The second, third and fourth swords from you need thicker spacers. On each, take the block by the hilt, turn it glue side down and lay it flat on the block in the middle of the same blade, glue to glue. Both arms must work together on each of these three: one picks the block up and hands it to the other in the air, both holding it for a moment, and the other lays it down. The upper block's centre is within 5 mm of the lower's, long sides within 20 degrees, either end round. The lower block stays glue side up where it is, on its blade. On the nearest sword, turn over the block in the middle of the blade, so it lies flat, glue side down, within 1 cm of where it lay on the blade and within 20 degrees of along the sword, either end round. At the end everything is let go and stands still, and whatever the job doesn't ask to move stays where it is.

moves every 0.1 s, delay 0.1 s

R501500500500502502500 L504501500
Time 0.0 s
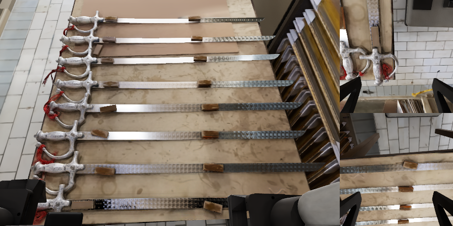C564 R537595250497600500400497501089e597540189 L446598246500600496503496400090e393510196

R503501500500505503500 L510503498
R506502501499511507495 L522505499500503499500
R508502500498516511495e511460490 L533507500501504499500
R512504499495524516490e511424495 L548511500501506499495e522519537
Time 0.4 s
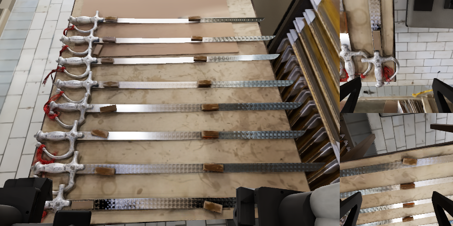C564 R538596252485599501402485517084e599531188 L451599247499600497502497400090e396513201

R518505499492528518490 L558514500501507499495e530524544
R524508500487534521490 L570513502502508499490
R531510502482539523490 L578514503504509499490
R530505508479539525490 L583517500503510499490
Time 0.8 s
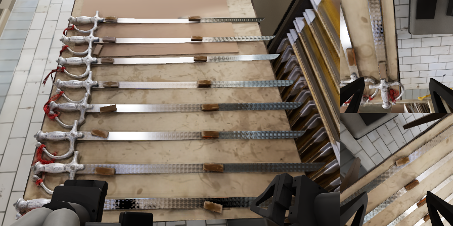C564 R543597252459591498423467555071e600510188 L471604249498600500496500400078e406522214

R523501510478536527490 L585519497502510499490
R521504507475532525490 L581515500502510499490
R518507501473527525490 L578514498502509499490
R514504502476521522490 L566513498502508499490
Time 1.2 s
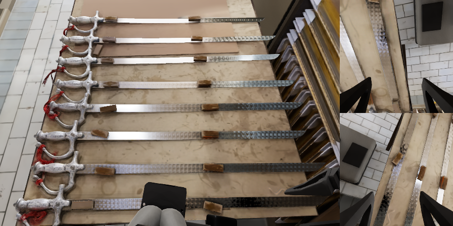C564 R554598256426567499478477595052e601515186 L504611252498600505484505401060e432534229

R513504503479517518490 L557513495501507500490
R507503502484511513490 L542513498500506500490
R506503501489507509491 L533514500500505499490
R502501500494504505495 L520515501500504499490
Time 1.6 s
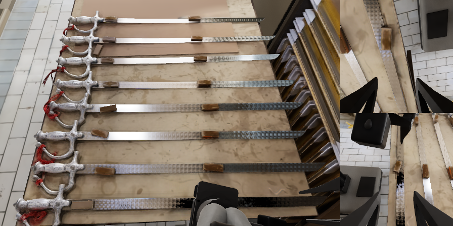C564 R558599257415552499496496600039e601524184 L519616254498600507479507402045e447538233

R502501500497502502500 L510517501499502500490e512503500
L505515502499502500493e507500500
L505511502
L506505501
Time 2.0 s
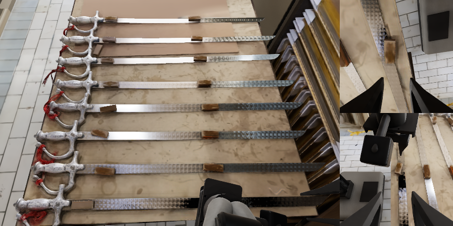C564 R558599257413549499498500600036e601526184 L521622256497600506478505403032e452540233

L505503499
L505502497
L505501497
L505501496
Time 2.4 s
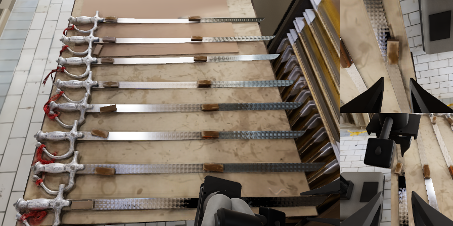C564 R558599257413549499499500600036e601526184 L521622257497600506478505403032e452540233

L505501497
L505501497
L503501497
L501501498
hold
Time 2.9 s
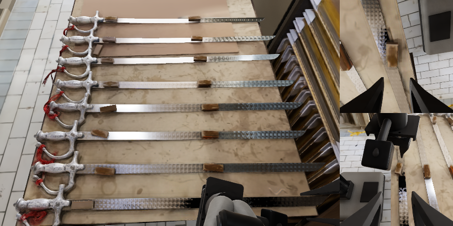C564 R558599257413549499499500600036e601526184 L522623256498600506477506403032e452540232

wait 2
L501502500
L501505501
L500511503
L499516506
L499520506
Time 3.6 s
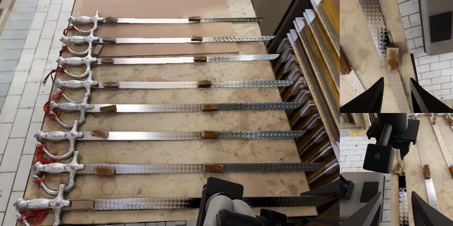C564 R558599257413549499499500600036e601526184 L522626257498600506476506403032e453542232

L500521505
L501518502
L501514501
L501507500500500499495
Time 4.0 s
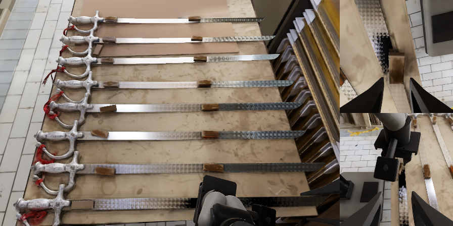C564 R558599257413549499499500600036e601526184 L522634259498600506476506403032e455546231

L500503500500500500495
L499501501500499500490
L499500501500499500490
L499500501500499500490
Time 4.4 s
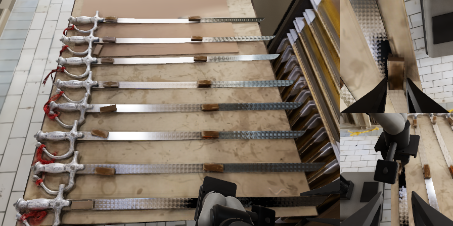C564 R558599257413549499499500600036e601526184 L523634258499600506476506403021e455546230

L499500501500499500491
L498500501500500500492
L499500501500500500495
L499500501500500500505
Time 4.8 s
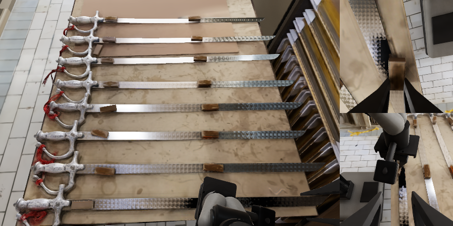C564 R558599257413549499499500600036e601526184 L523635258499600506476506403017e455547230

L499496501
L500493500
R499500500 L498486500500499499500
L497480501500499497500
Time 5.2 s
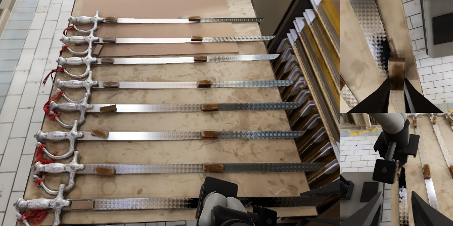C564 R558599257413549499499500600036e601526184 L523633258500600507475507403017e453546230

R493499500500500502500 L491479502500497490500
R487499500500500503500 L485482502499496483500
R476498500500500507500 L476487501498495473500
R465497500501500510500 L471492497496494467500
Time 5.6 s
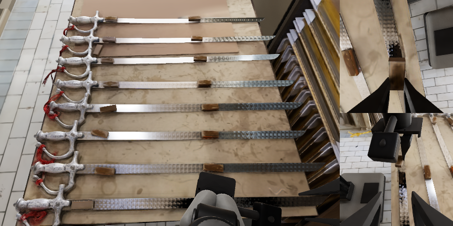C564 R556599257412548499499501600036e601527184 L523623259520598509479513403017e439546228

R455496501501500514500 L464492495494493460500
R449496500501500516500 L462491494492494455500
R443495499501500517500 L459491493491495454500
R441495499500500517500 L461491491490496454500
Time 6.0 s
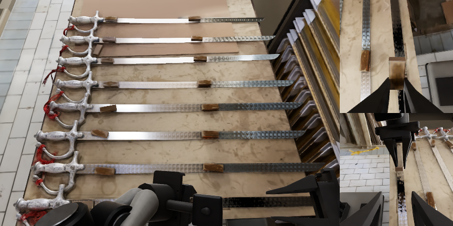C564 R540597257405531499499500600036e599538182 L513615260573568506494516402017e410553209

R444496499500499517500 L467492491489498458500
R447495500501500516500 L473493491489500463500
R453495501502500513500 L481493493492501471500
R458495501502500511500 L488492496495500477500
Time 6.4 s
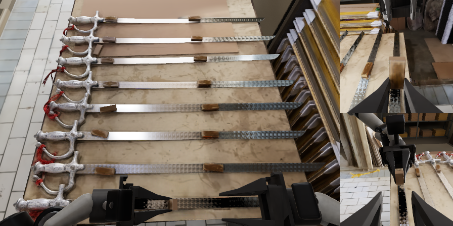C564 R519597256400509499499502600036e594554180 L501611257598519503502505400017e403560195

R467498501501500508500 L496492498497500486500
R474501502501500505500 L499495500499500493500
R482502503 L500496501500501497500
R487504503 L500497502
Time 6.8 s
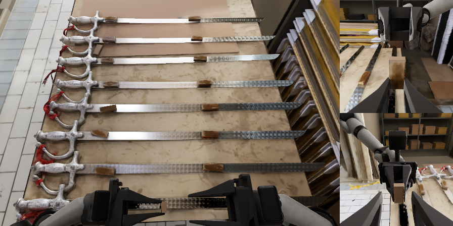C564 R506597256400499498498501600036e588563180 L499608256600502502502501400017e405565192

R493503502 L500498501
R495502501 L500498501
R498502501 L500498501
R498501501
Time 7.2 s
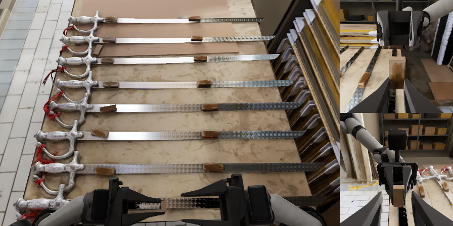C564 R505597256400499498498500600036e586565180 L499608256600502502502501400017e405565192

R499501501
R499501501
R498501501
hold
hold
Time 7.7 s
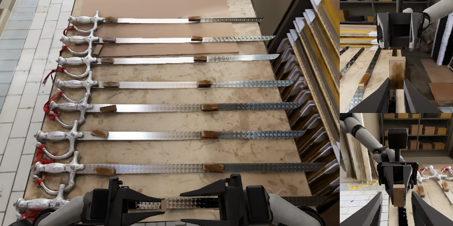C564 R504598256400499498498500600036e586565180 L499608257600502502502501400017e406565192

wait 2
R498501500500500500495
R496502501500500500495
R491505501500500500493
R488506502
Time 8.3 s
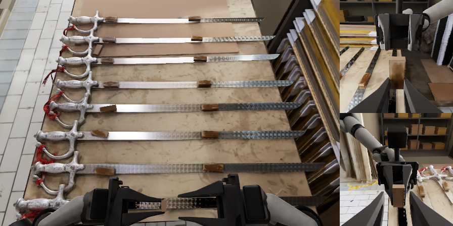C564 R503599256400500499499500600029e585566181 L499608257600502502502501400017e406565192

R485507501
R486507502
R489504501
R493502501
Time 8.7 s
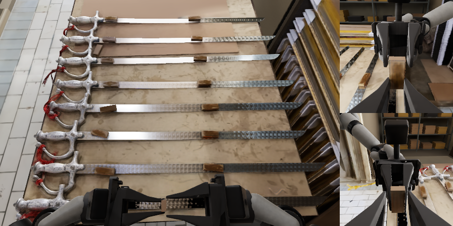C564 R498602256400499498498500600027e582569181 L499608257600502502502501400017e406565192

R497500501500500500495
R499500501500500500495
R500500500500500500490
R500500500500500500490
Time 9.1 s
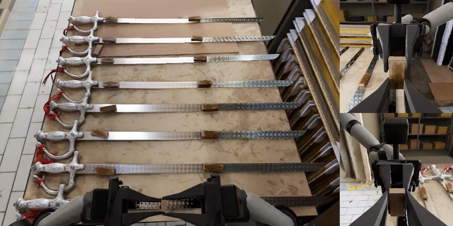C564 R497602257400499498498500600021e581570181 L499608257600502502502501400017e406565192

R500500500500500500490
R500500500500500500492
R500500500500500500495
R500500500500500500495
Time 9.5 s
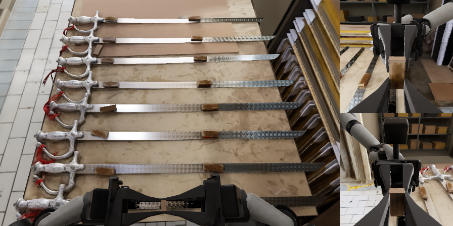C564 R497602257400499498498500600016e581570181 L499608257600502502502501400017e406565192

R500500500500500500505
hold
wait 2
L500500500500500500515
L500500500500500500515
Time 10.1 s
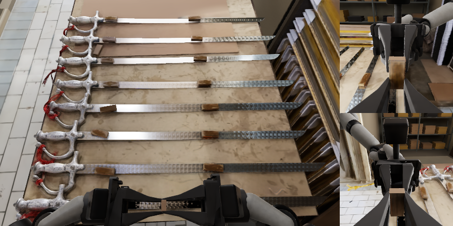C564 R497602257400499498498500600016e581570181 L499608257600502502502501400018e406565192

R503500500 L494500500500500500511
R505500500 L489500500
R511500500500500499500 L481502504500499503500
R515500499501500497500 L475505506499499506500
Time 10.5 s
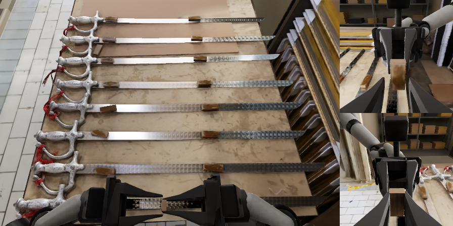C564 R497602257400500499499501600016e582569181 L497607257600501502502501400030e405564192

R519500498501501489500 L473505517499497514500
R517501496502501482500 L474504529499496521500
R517502493503501471500 L471503543500495531500
R520505493503502463500 L469504550500494537500
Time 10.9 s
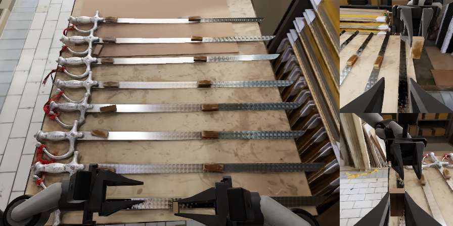C564 R503604256402518501501500600016e589560181 L487610265597521506506499400030e400556195

R523503491504501455500 L464504559500493542500
R525505490504500450500 L462503565500492545500
R524503488503499450500 L463501568501491546500
R522502489503500452500e494472527 L467499567501492546500
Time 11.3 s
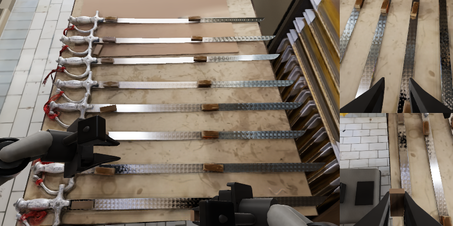C564 R515609252441580506502494600016e597538187 L468614292560578515519505402030e403541210

R516500491502500459500e486486533 L472499559501493541500
R517496498503499459500e478493541 L478498553501494536500
R510492512506498470500 L484502541500495528500
R503499512503499481500 L489505533500496521500
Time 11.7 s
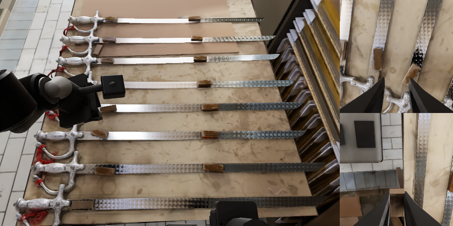C564 R521612247485599505498494600016e593535196 L457614311517597518523514404030e417535225

R503507511501500490500 L495510520500498513500
R499510510500499496500 L498513512500499507500
R499510509e494501509 L500513507500500503500
R499510507e495501507 L500513504
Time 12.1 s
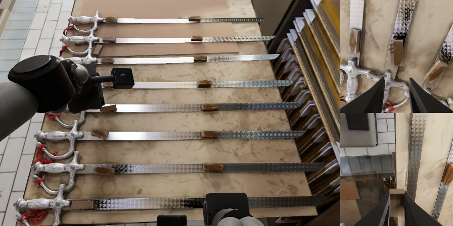C564 R523615251500600507498493600016e587536204 L454619319500598518524518404030e430535232

R497505503 L501509501
R497503502 L500505501
R498501501 L499502501
L498500501
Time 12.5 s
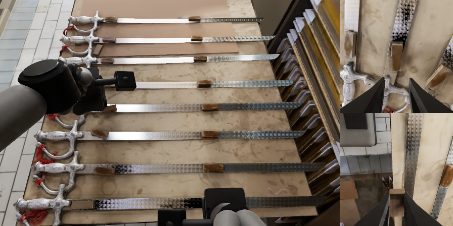C564 R523617252500600507497493600016e586536206 L454622319500598517523517404030e433537232

R498500500
R498500500
R498500500
hold
hold
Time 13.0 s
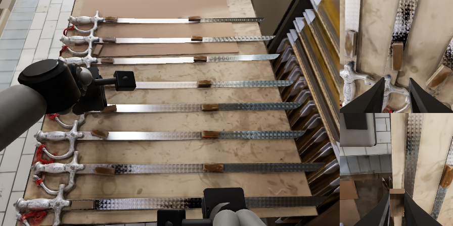C564 R523617252500600507497493600016e586536206 L454622319500598517523517404030e433537232

hold
R500502501 L499502500
R500504503 L499503501
R500511506 L499507502
R500517509 L501509503
R500522510 L502512502
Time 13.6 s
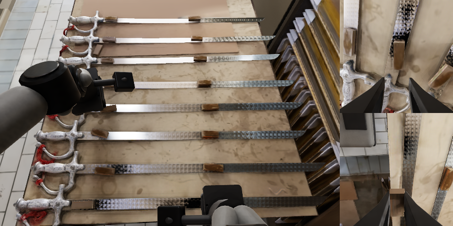C564 R523620254500600507497493600016e585538207 L453623320499598518524517404030e434537233

R499524510 L503514502
R498523508 L502516502
R499520507 L503517502
R499513505 L504514502
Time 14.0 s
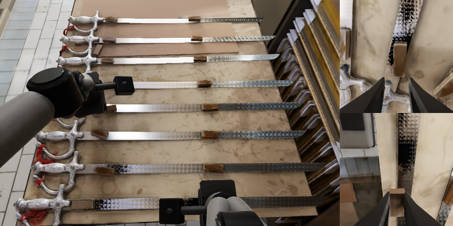C564 R523629257500600506497494600016e583543207 L452629321499598518524518404030e438540233

R500507503 L505511501
R499502502 L505507501
R500500502 L504505500
R501499502 L504502500500500499495
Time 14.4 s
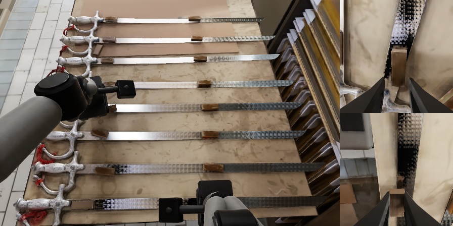C564 R522632258499600506497494600016e582545207 L452633321499598518524517404030e442541234

R501499502 L503500500500500499495
R501499502 L502500501500500500490
R501499502 L502499501500500500494
L502500500
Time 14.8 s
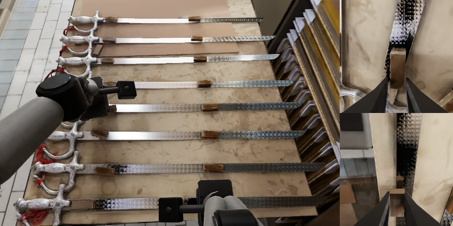C564 R522632258499600506497494600016e582545207 L452633321499598518524517404020e443541234

L502499500
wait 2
L501501500
L501503500
L500502500500500500495
L500502499500500500495
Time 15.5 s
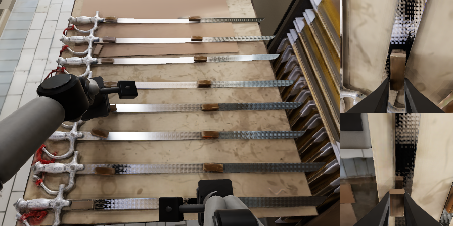C564 R522632258500600507497493600016e582545207 L453633321499598518524517404018e443541234

L499502499500500500492
L498502500500500500492
L499501500500500500495
L499502499500500500495
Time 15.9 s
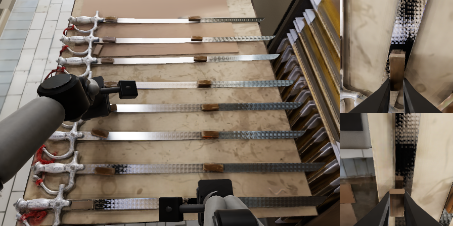C564 R522632258500600507497493600016e582545207 L453633321500598518523518404015e443541234

L499502499500500500505
L498501499
hold
L499501499
L499501499
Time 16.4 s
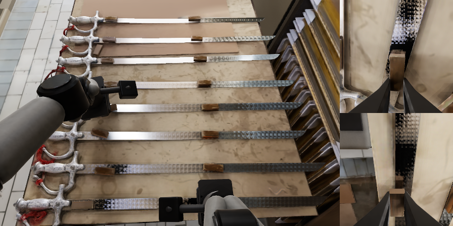C564 R522632258500600507497493600016e582546207 L453633321500598518523518404015e443542234

L499501499
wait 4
R500502501 L499500500
R500503503 L499499500
R500504503 L500496501
R499504502 L499494502
R499503501 L499490503
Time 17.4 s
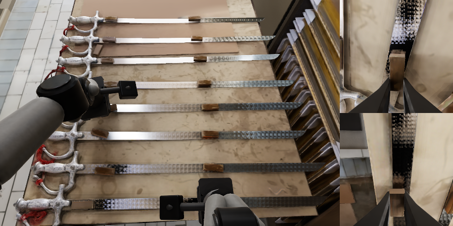C564 R523633259500600507497493600016e581546208 L453633321500598518523518404015e442542234

R499502501 L499485504
R499501501501500500519 L500479503
R499501500500500500519 L500471505501500499500
R499501499500500500514 L503472503502500495500
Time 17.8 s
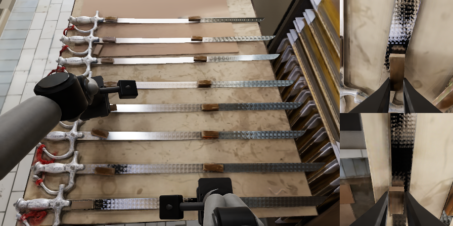C564 R523633259500600507497493600027e581546208 L454631320501598517523517404015e439541233

R499500499 L503477500502500492500
R500495499 L507484494502501486500
R500490498 L511486492503501482500
R499482500500500503500 L517488486504502476500
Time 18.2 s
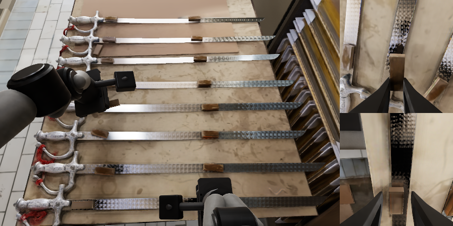C564 R522633260499600508497492600035e582546207 L459623318517597519524515404015e429539230

R498476501499500506500 L520487483504503473500
R498476508499500515500 L523485481504504469500
R495477514499500522500 L525484480504504466500
R494478519499500531500 L528485477504504464500
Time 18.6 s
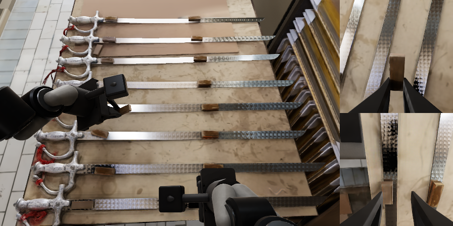C564 R519623264484598509498491600035e586543205 L470618310555580521523510403015e416545221

R489479518497499539500 L529485476504504464500
R490474526497499545500 L529486476503505465500
R491475529495500547500 L530485477503506466500
R488474528494499548500 L527485481503505470500
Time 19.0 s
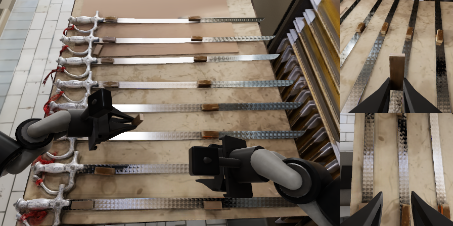C564 R515610276432573507501492600035e589547198 L482613301588543520521504402015e412557212

R480470529496497549500 L528486482502505472500
R480473526497497544500 L523486487502504477500
R481475524497497538500 L519487491502503481500
R479481518498497528500 L513488495503502487500
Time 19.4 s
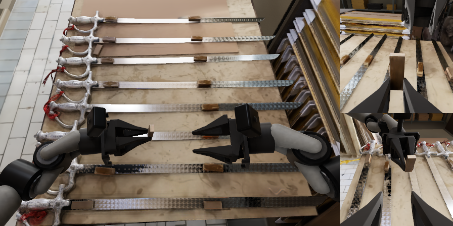C564 R510600287402521501501499600035e578562202 L491610293598509515515499401015e419568207

R480487514499499520500 L509490499503501490500
R482492508501499511500 L504492502502501495500
R486497505501499505500 L502493503
R490500502 L501493504
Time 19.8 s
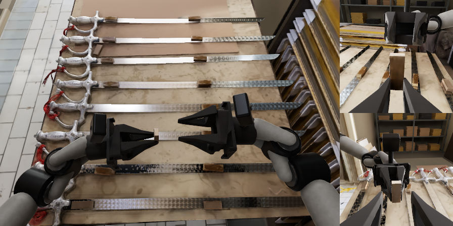C564 R503596292400497499499501600035e566570207 L494608291599498514514498401015e423572206

R492501500 L500494504
R495501499 L500494504
R498501500 L501493504
L500495504
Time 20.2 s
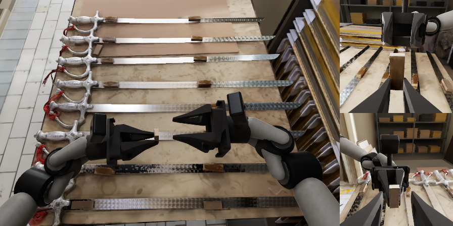C564 R501597292400496499499500600035e565570208 L494608291599498513513498401015e423572207

L500496503
L500497502
hold
hold
